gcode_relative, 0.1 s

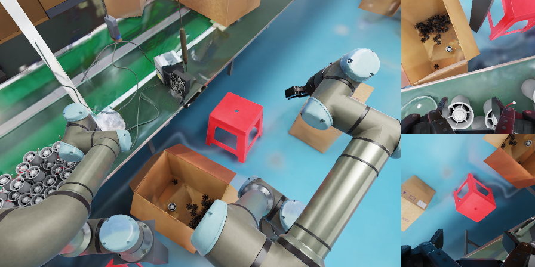R 372 -366 1150, 48 -3 -88, 1 100 -3, 88. L 363 432 842, -1 0 -100, -57 82 1, 68. Camera -157 32 1779, 54 -3 -84, -8 -100 -1

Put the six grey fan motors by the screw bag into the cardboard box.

T2 G91 G1 X3.9 Y17.2 Z-4.5 A0.0 B0.0 C0.4 S68.3
